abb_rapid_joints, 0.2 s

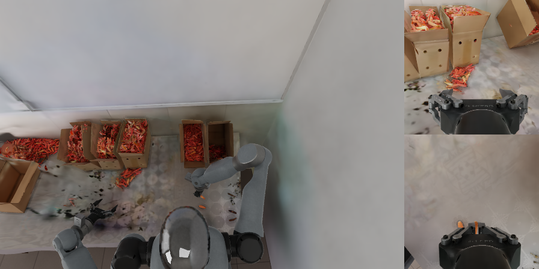R joints -138 -78 71 109 131 -37 24, 347 -55 87, 2 0 -100, 83 -55 2, 6. L joints 110 -68 -91 -113 -14 28 69, 302 467 192, 76 -31 -57, -38 -93 0, 102. Camera -84 -37 1446, 55 -4 -83, -6 -100 1
T_ROB_R: MoveAbsJ [-138.0,-78.4,70.8,109.0,131.5,-36.7,23.8], vmax, fine, tool0;
T_ROB_R: g_MoveTo 6.4;
T_ROB_L: MoveAbsJ [110.3,-67.7,-91.4,-113.4,-13.5,28.3,69.2], vmax, fine, tool0;
T_ROB_L: g_MoveTo 101.7;

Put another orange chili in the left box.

T_ROB_R: MoveAbsJ [-136.3,-79.1,70.0,109.5,131.7,-36.0,22.6], vmax, fine, tool0;
T_ROB_R: g_MoveTo 5.0;
T_ROB_L: g_MoveTo 101.8;
